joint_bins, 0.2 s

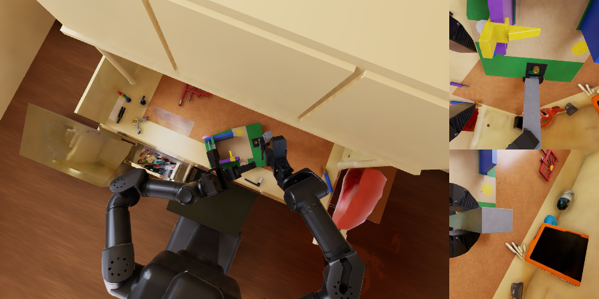R joints 69 -144 -66 -90 -115 31 -15, 625 -65 178, 58 40 -71, 57 -82 1, 22. L joints -52 38 -71 -121 139 -28 48, 497 -48 117, 58 -57 -59, 39 -44 81, 70. Camera 413 46 1126, 11 4 -99, 38 -93 0

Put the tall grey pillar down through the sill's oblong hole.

129 127 128 130 129 127 129 0 128 128 128 128 128 128 128 188
